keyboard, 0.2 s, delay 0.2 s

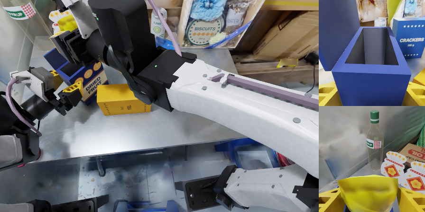R -159 269 292, -77 23 60, 62 4 78, 54. L -215 423 265, 54 8 84, 84 1 -54, 49. Camera 551, 8 91 41, 100 -9 0

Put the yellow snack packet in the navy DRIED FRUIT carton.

R> a6 r1 i1 j1 x2 L> x10
